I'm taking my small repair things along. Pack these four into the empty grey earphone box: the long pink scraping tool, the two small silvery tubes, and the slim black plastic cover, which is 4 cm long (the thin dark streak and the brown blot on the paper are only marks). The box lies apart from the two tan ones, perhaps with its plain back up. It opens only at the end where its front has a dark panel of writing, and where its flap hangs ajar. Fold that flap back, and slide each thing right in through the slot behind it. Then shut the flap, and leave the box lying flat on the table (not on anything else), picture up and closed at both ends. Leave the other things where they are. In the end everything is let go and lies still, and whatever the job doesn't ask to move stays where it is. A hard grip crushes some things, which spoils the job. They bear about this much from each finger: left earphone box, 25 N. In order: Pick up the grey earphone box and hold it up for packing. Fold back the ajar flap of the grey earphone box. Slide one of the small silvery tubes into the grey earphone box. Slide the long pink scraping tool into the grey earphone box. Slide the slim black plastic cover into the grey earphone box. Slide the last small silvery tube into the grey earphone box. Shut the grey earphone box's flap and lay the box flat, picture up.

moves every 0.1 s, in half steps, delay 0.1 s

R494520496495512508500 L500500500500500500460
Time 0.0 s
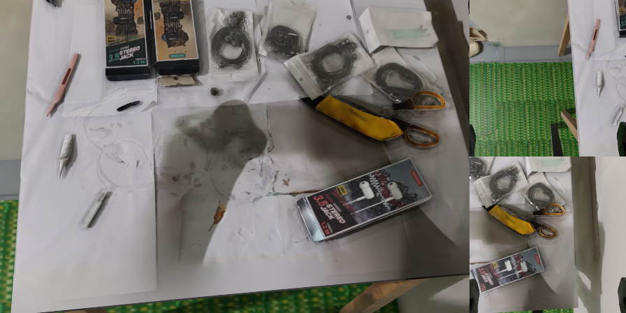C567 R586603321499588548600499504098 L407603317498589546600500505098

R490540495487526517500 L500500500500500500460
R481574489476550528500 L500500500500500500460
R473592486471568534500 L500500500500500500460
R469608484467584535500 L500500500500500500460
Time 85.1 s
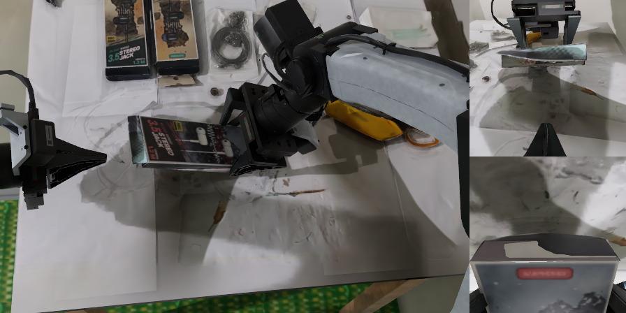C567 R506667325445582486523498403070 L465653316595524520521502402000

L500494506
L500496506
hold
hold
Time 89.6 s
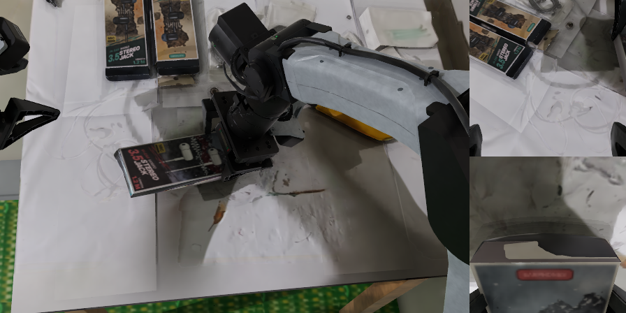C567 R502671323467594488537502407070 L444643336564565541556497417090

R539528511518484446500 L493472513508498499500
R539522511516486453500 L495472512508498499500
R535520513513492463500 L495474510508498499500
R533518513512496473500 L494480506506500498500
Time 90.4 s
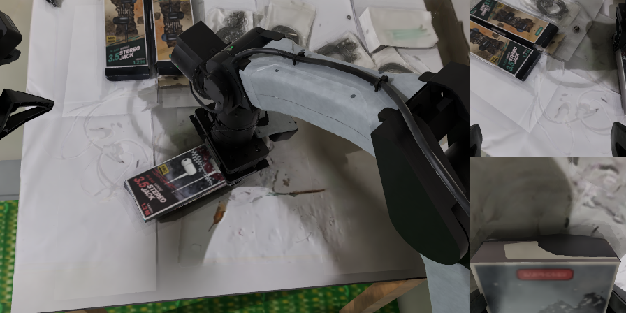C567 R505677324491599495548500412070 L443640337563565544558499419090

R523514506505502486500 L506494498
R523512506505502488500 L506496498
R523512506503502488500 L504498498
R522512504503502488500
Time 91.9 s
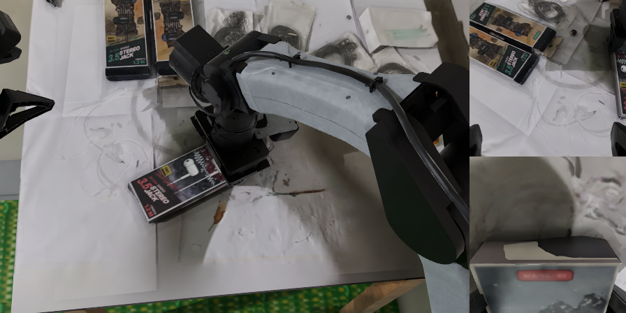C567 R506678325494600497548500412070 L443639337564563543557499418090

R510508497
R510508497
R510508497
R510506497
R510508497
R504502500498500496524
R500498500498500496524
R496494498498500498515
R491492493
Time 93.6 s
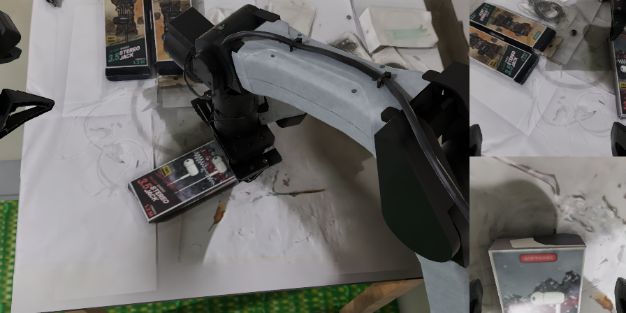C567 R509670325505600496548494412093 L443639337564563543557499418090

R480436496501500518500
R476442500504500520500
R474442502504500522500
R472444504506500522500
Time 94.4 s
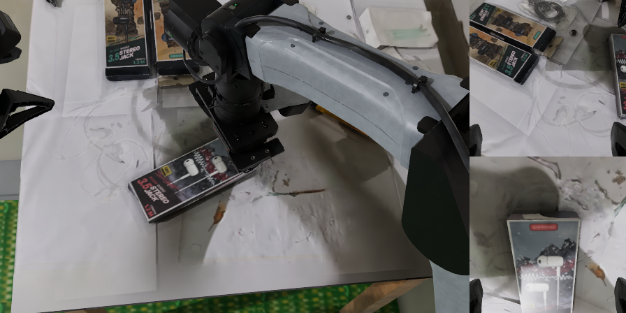C567 R507660325498600498548499412093 L443639337564563543557499418090

R500508498
R502508500
R502508500
R502508500
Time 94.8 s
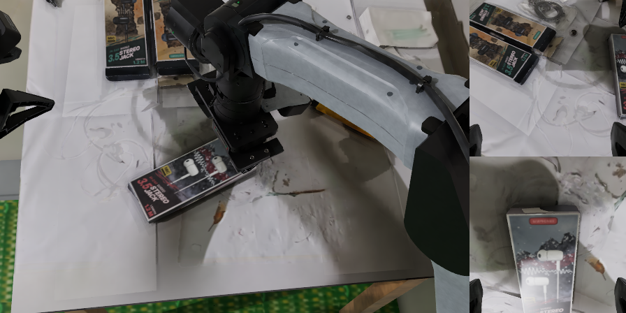C567 R507660325496600497548499412093 L443639337564563543557499418090

R502508500
R502508500
R502508500
R502508500
R502508500
R502508500
R502508500
R500506500
R500504502
R500504502
R500504502
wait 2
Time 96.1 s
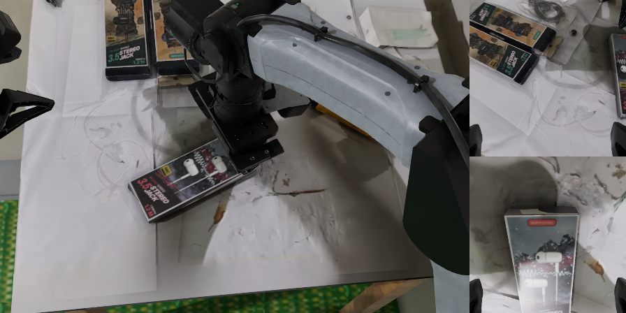C567 R507661325496600496548498412093 L443639337564563543557499418090

hold
hold
hold
hold
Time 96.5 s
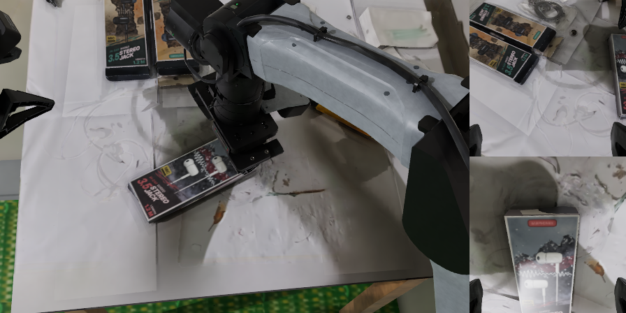C567 R507661325496600496548498412093 L443639337564563543557499418090

done
